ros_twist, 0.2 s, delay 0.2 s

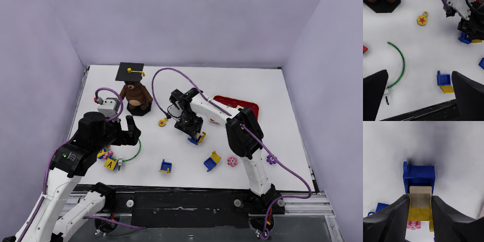R 297 -56 53, 1 -1 -100, 88 -48 1, 27. L 208 205 251, 77 -32 -54, -22 -94 24, 87. Camera -172 12 949, 52 0 -86, -1 -100 0

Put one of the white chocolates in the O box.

right_twist: {linear: {x: -0.012, y: -0.004, z: -0.046}, angular: {x: 0.00, y: 0.00, z: 0.00}}
right_gripper: {position: 0.017}
left_twist: {linear: {x: 0.000, y: 0.000, z: 0.000}, angular: {x: 0.00, y: 0.00, z: 0.00}}
left_gripper: {position: 0.087}
